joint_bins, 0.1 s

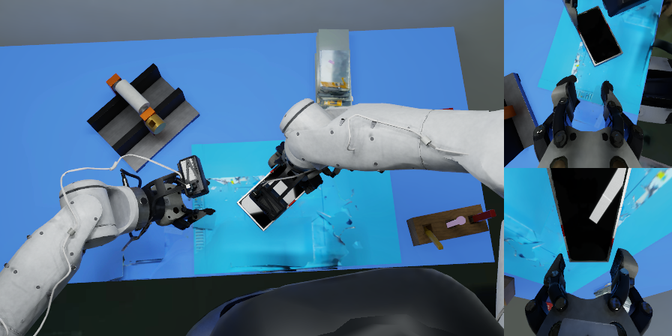R joints 14 -71 -43 -83 -40 -44 26, 408 -105 30, -4 7 -100, 84 54 0, 88. L joints 45 -41 -27 -95 46 -40 -23, 383 86 75, 10 -74 -67, -99 -14 1, 41. Camera 191 26 1005, 25 -5 -97, -19 -98 0

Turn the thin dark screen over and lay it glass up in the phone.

132 129 128 125 131 126 130 186 128 128 128 128 128 128 128 85
